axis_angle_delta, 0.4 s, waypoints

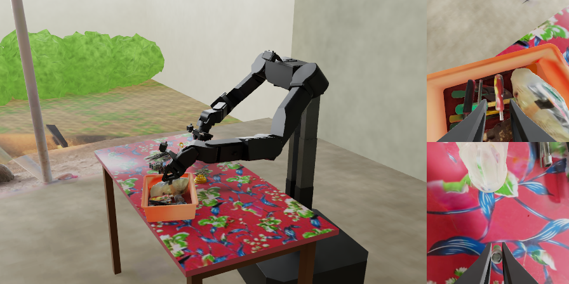R 394 -180 47, 39 13 -91, 34 -94 1, 12. L 669 270 124, 60 -35 -73, -50 -87 0, 28. Camera 993 1686 795, -32 -88 -34, -94 34 0

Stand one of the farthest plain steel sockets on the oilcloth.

right position: -0.1 0.7 -1.9; rotation: 0.81 0.44 0.38 0.6; gripper: 0.0
left gripper: 2.8
